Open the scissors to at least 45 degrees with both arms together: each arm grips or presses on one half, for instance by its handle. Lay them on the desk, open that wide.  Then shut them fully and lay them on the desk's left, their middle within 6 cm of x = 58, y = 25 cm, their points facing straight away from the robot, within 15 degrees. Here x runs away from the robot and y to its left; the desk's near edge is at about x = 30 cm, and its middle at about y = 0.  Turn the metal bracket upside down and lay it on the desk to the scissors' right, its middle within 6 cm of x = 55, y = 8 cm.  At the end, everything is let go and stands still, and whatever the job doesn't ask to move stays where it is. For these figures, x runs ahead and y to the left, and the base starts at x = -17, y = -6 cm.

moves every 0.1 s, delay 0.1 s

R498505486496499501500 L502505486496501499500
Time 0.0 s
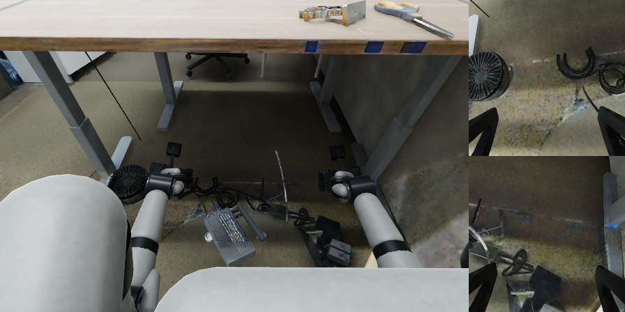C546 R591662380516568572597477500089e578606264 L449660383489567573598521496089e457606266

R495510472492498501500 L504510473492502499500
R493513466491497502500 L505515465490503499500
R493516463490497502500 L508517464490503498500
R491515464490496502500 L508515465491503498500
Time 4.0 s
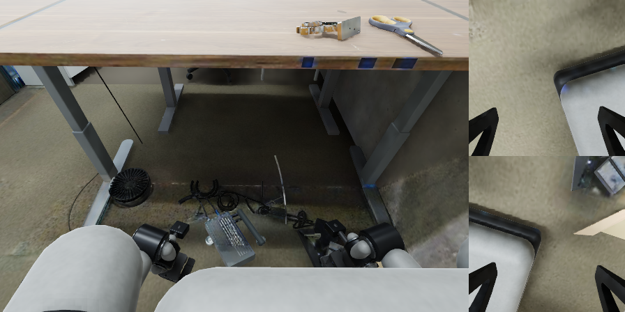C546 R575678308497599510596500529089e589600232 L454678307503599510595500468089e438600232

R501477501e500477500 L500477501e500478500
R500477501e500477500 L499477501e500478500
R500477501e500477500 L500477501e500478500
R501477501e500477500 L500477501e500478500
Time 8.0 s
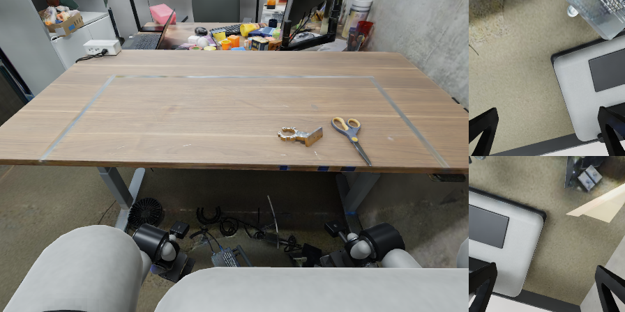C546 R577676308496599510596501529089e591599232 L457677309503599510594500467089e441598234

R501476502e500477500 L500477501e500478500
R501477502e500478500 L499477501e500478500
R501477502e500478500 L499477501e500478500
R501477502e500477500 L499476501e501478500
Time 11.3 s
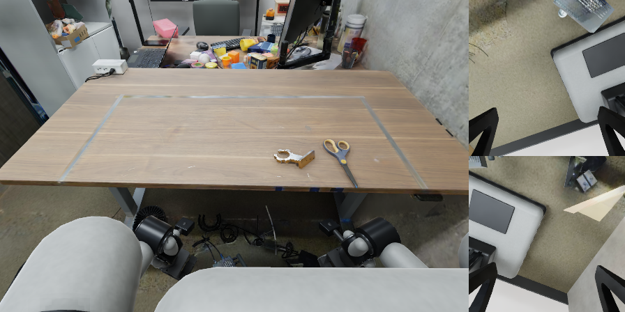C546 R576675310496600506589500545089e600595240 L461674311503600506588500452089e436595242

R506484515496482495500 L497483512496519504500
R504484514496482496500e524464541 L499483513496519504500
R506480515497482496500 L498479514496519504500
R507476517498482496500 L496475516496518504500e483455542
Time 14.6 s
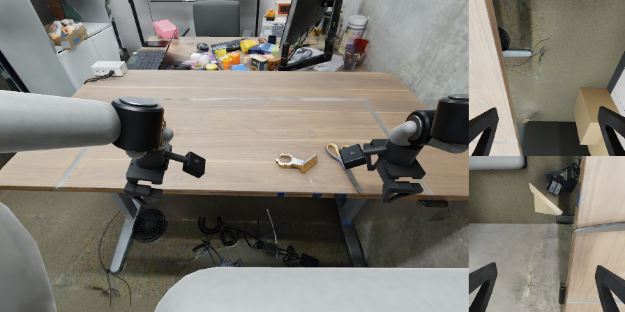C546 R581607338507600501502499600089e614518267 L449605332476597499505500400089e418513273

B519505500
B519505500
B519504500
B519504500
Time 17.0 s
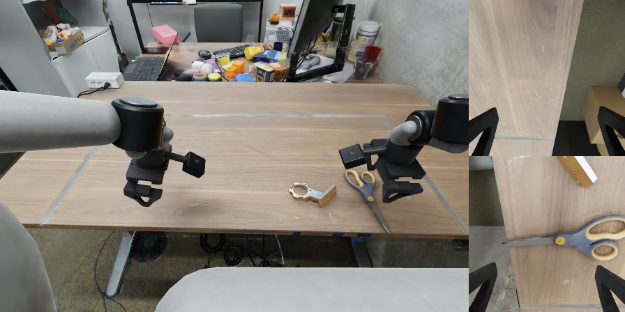C546 R585610333507600501504499600089e617521262 L453608329476597499503500400089e421516270

B519504500
B518504500
B518505500
B518505500
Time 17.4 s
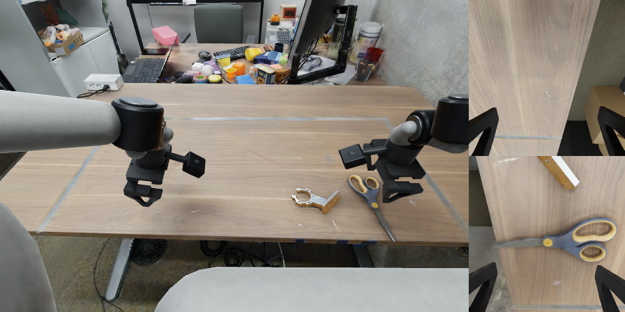C545 R589608331507600501504499600089e621519260 L457607328476597499503500400089e425515269

B519505500
B519504500
B519504500
B519504500
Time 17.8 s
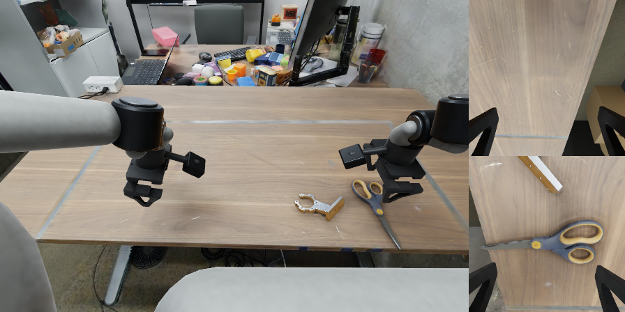C546 R583611335507600501505499600089e615521263 L451609332476597499502500400089e419517274

B519504500
B519505500
B519505500
B519505500
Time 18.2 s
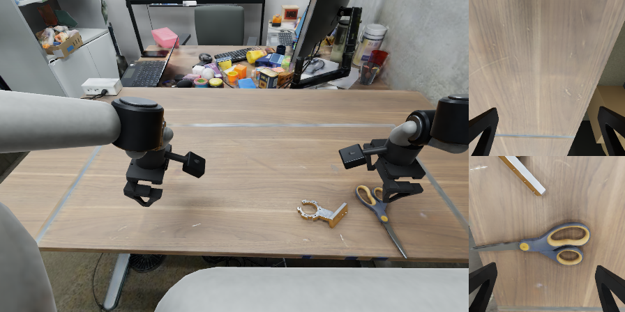C546 R585609334507600501504499600089e617520262 L453607330476597499503500400089e421515271

B514503500
B509502500
hold
hold
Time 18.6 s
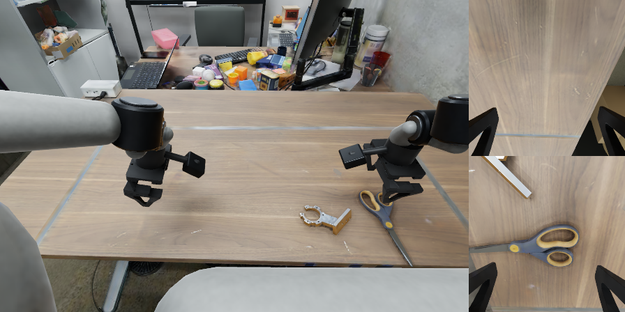C546 R583610330507600501503499600089e616520259 L451608326476597499504500400089e419516267

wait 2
R508501502502504505491
R516504504504509511491
R525504507505513513486
R525505506505513513491
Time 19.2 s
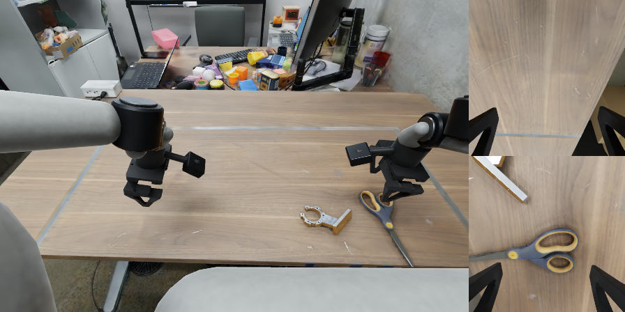C546 R587611331493600504513497599076e616519256 L451608326476597499504500400089e419516267

R522505506505512513486
R523505506505512512491
R523504506505512512486
R522504506505511513491
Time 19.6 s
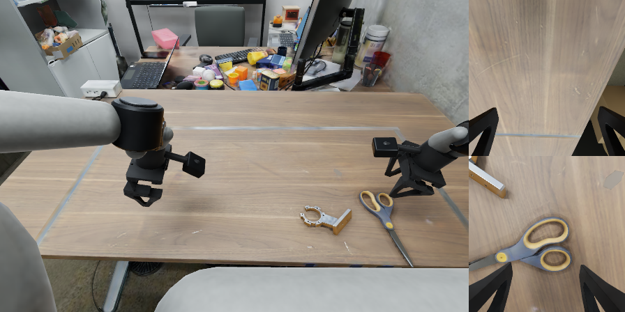C546 R594614333475596512530496595057e617518253 L451608326476597499504500400089e419516267

R522504506505511513487
R523504506505512512492
R521506507505512513486
R520507508505512513491
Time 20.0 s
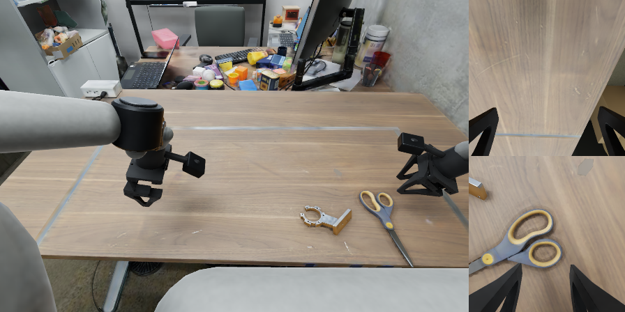C546 R602616336458588524545497589039e618519252 L451608326476597499504500400089e419516267

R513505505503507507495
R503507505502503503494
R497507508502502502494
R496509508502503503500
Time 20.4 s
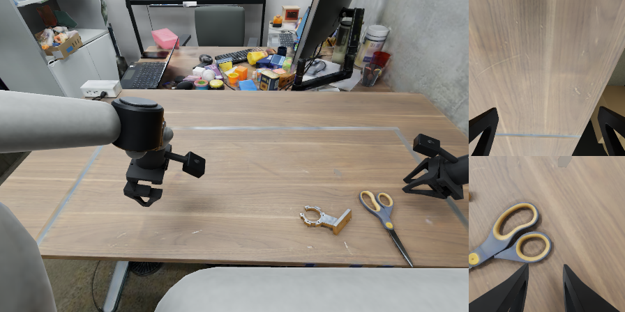C546 R605619337454584529552499585027e618522253 L451608326476597499504500400089e419516267

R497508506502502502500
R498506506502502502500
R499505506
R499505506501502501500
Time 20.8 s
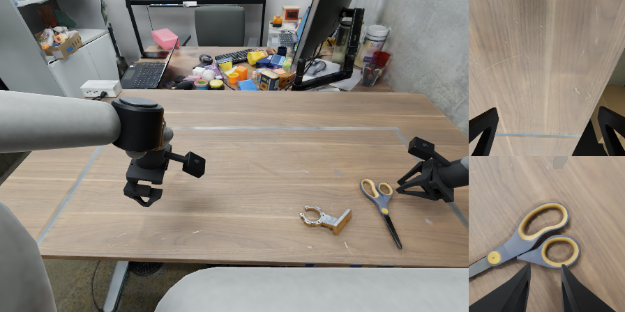C546 R605623339452582531554500584027e619525255 L451608326476597499504500400089e419516267

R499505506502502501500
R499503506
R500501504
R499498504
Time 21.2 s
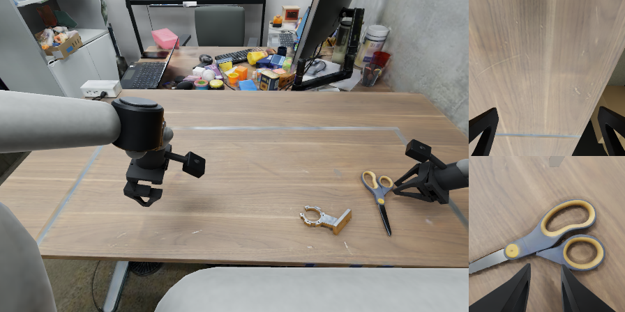C546 R604625339451581532555500583027e619527256 L451608326476597499504500400089e419516267

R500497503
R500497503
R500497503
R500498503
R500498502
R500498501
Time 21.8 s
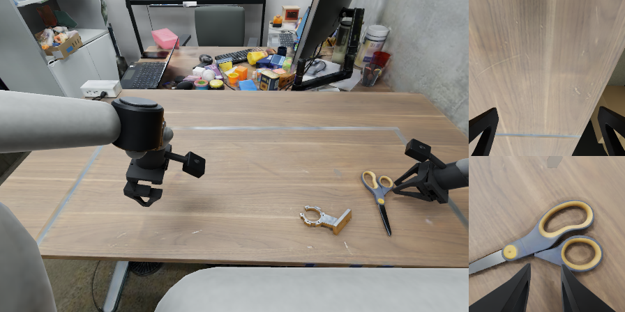C546 R604625340452581533556499583027e619527256 L451608326476597499504500400089e419516267

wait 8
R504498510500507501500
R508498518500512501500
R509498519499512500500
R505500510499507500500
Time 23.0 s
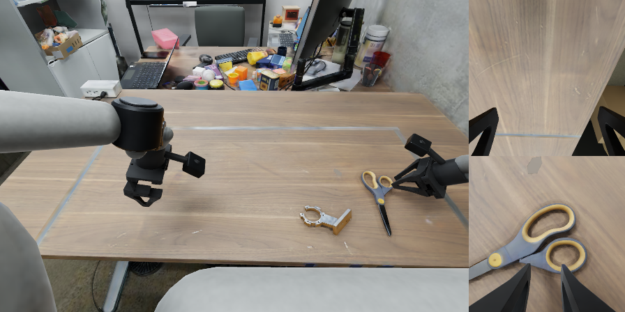C546 R607625345455581539565500576027e619528257 L451608326476597499504500400089e419516267

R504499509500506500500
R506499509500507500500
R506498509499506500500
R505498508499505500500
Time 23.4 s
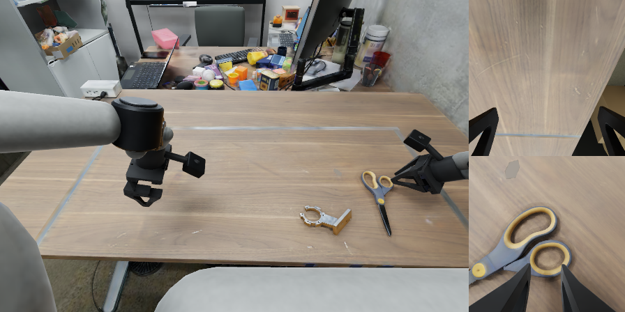C546 R608625349458581542571500570027e619529259 L451608326476597499504500400089e419516267

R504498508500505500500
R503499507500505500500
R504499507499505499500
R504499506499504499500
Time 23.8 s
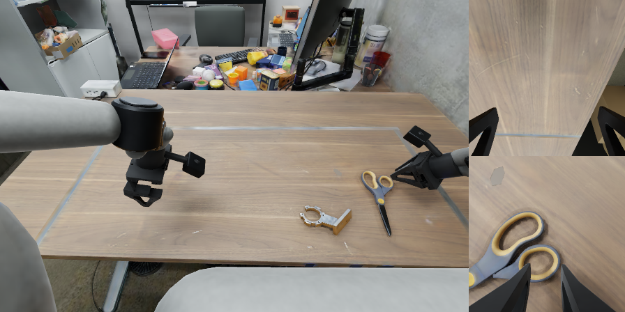C546 R609624351462581544576500565027e619530260 L451608326476597499504500400089e419516267

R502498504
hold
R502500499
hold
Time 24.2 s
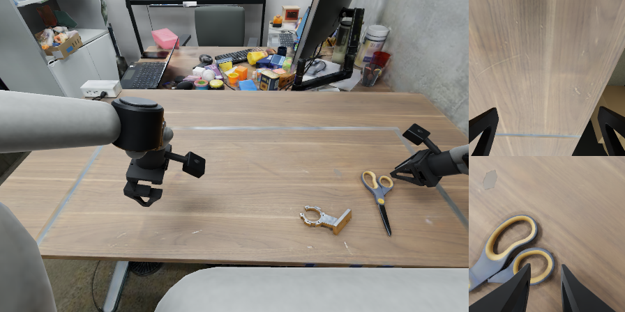C546 R610624352462581545577500564027e619530260 L451608326476597499504500400089e419516267

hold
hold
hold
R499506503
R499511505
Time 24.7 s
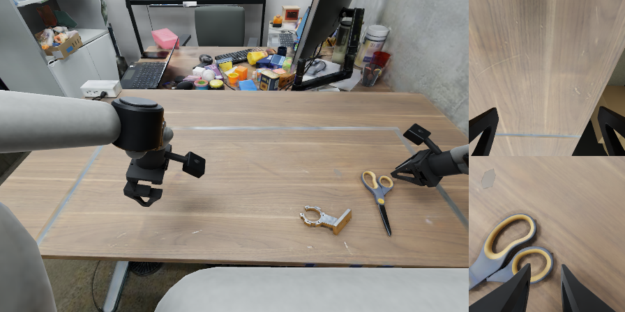C546 R610625353463581545577500564027e618531261 L451608326476597499504500400089e419516267

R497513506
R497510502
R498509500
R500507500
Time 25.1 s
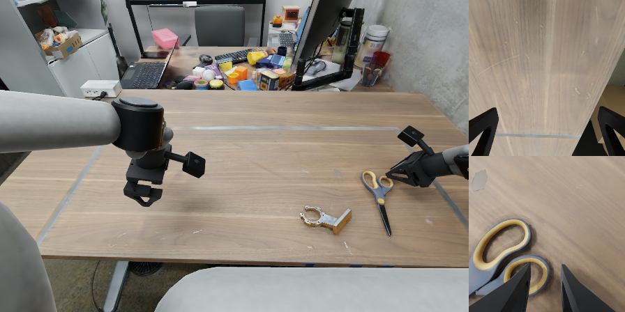C546 R609628355462581546577500564027e618534263 L451608326476597499504500400089e419516267

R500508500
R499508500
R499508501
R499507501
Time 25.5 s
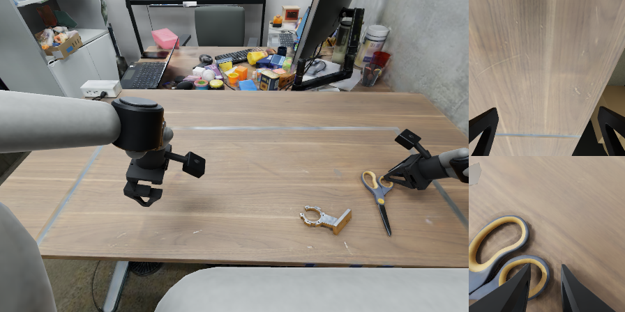C546 R609631355463581545577500563027e618536263 L451608326476597499504500400089e419516267

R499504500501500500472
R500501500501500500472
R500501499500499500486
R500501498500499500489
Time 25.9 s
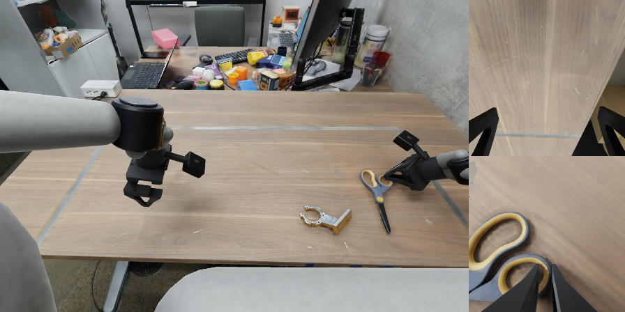C546 R609632356463581546578500563011e618537264 L451608326476597499504500400089e419516267

R500501498500499500489
R499501498500499500489
R500502498
R500501498
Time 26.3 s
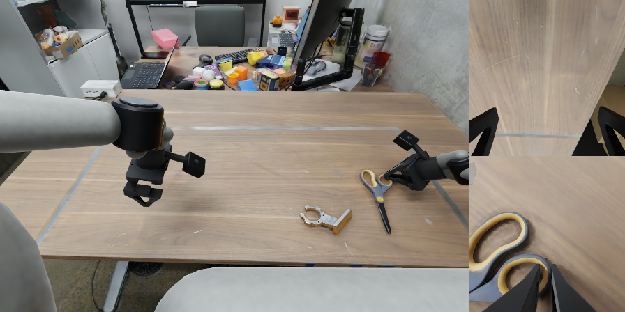C546 R609632356463580547577499563011e618537264 L451608326476597499504500400089e419516267

R500501498
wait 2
R499485499
R498470499
R497459500
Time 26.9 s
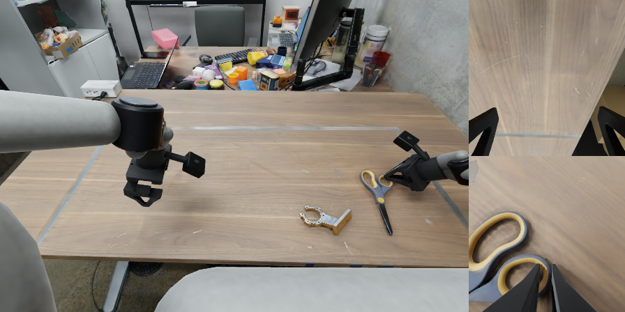C546 R608631353463582544577501564011e618535263 L451608326476597499504500400089e419516267

R499464507
R486474506502496501490
R470481501500492501490
R462481499500491501490
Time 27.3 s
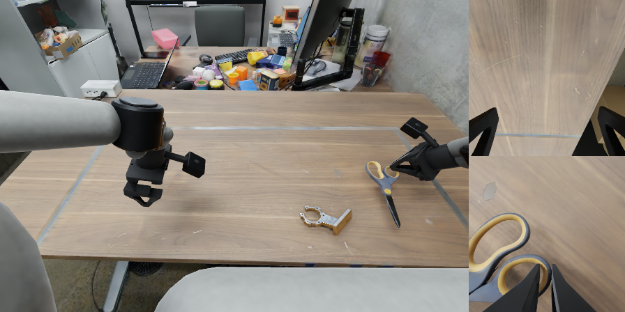C546 R604621354461581543574500567010e618530261 L451608326476597499504500400089e419516267

R462483504501490501490
R463489504501490500490
R460493502501490501490
R468493502501493502490
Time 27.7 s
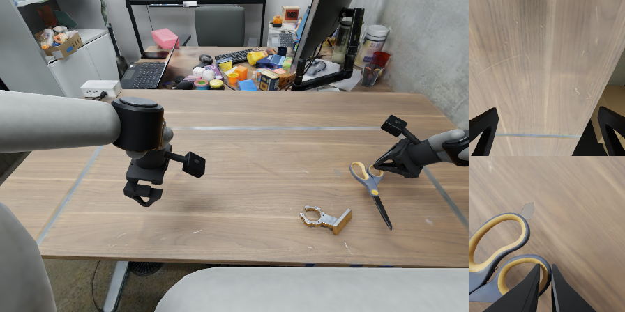C546 R590618354456581538565500576010e618529261 L451608326476597499504500400089e419516266

R472494502501493501490 L502500498499502495492
R467494502501491500490 L503501497498505491492
R457493502500489501490 L500501497498505490495
R468492502500493501490 L500499499500503494500
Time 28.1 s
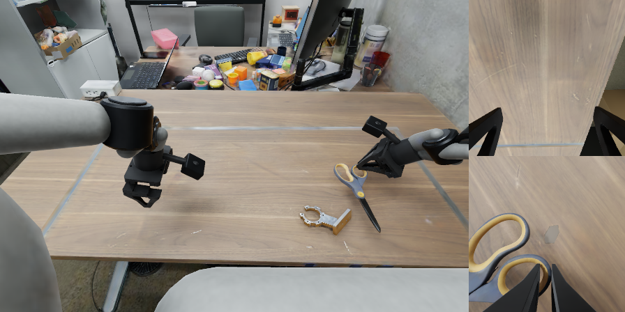C546 R579619354452581533556500583010e617531264 L452609324485599497497496400081e418515264

R471492502501493501490 L500500499500503494491
R468494501501491500490 L502500499499505491491
R458494501501489501490 L502500498498506490495
R467493501501492502490 L498499500499503494500
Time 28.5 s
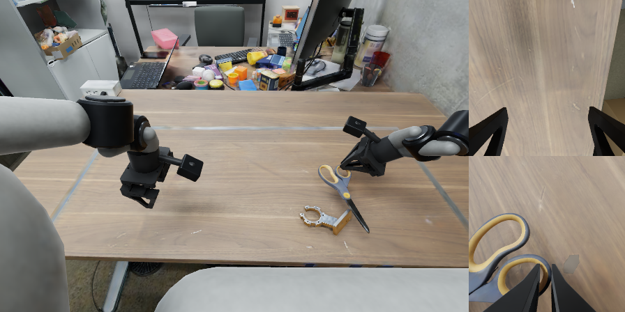C546 R567619353449581527547500588010e616533267 L454609323496600495488495401072e416515260

R471493501500493501490 L499500500499503494491
R467494500500492500490 L502500499499505491491
R456492500501489501490 L501501498498505490500
R467492500501492502490 L499500500499502494500
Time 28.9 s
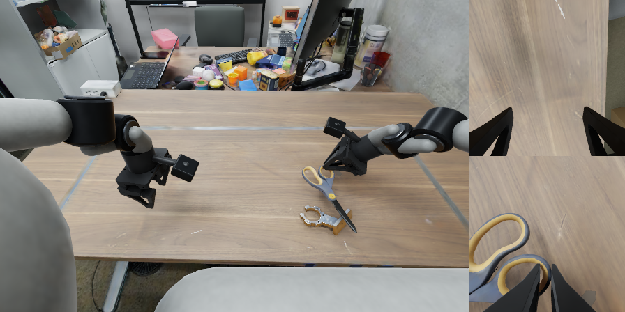C546 R555619353446581522537500593010e614536271 L455610322507599492481493402062e415515257

R471493501500493501490e496510509 L499500500499502494491
R468494501500491500490e494512511 L502499499499505491491
R456492501501489502490 L500500499498505490495
R467494498500492502490 L499500499499503494500
